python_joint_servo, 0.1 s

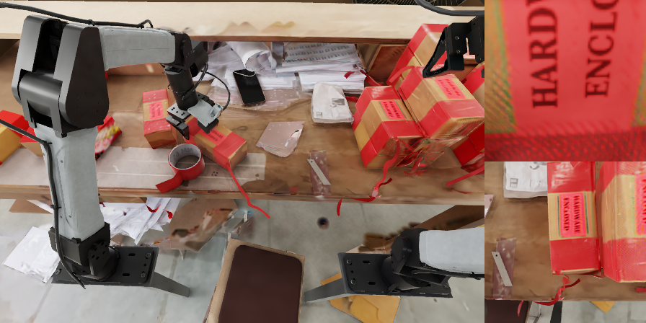R joints -13 77 99 -85 -7 -12, 274 -353 312, 46 1 -89, 1 -100 -1, 98. L joints -20 123 96 -65 5 106, 375 159 48, -5 -7 -100, -81 59 1, 78. Camera -82 1 553, 56 3 -83, 3 -100 -1
right.servo_j([-0.222, 1.352, 1.725, -1.482, -0.114, -0.210])
right.gripper.move(0.098)
left.servo_j([-0.349, 2.153, 1.682, -1.129, 0.081, 1.848])
left.gripper.move(0.078)

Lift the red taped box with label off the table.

left.gripper.move(0.038)
